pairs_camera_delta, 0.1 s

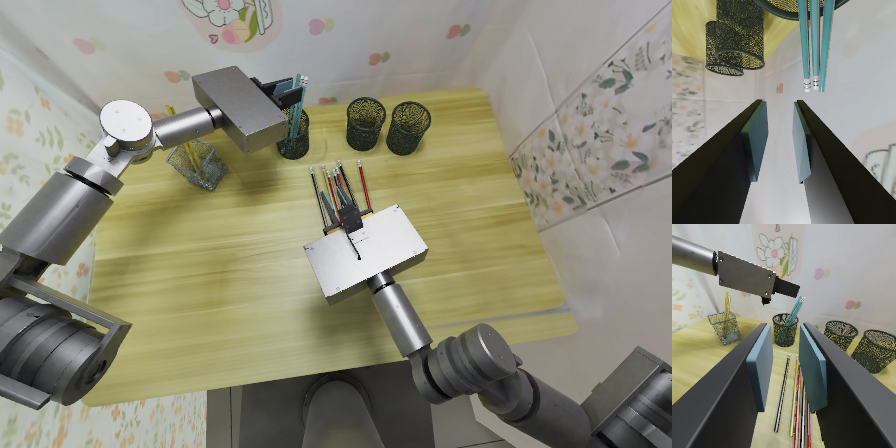R -3 -40 476, -41 -77 49, 91 -41 12, 19. L -84 -249 553, 72 -49 49, -66 -71 24, 19. Camera 640, 3 -30 -95

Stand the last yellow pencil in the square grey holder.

R: position x=+0 y=+0 z=+0 rotation rx=-0.1 ry=+0.0 rz=+0.0 grip=+1 | L: position x=-9 y=+3 z=-15 rotation rx=+0.1 ry=-0.3 rz=+0.2 grip=+1
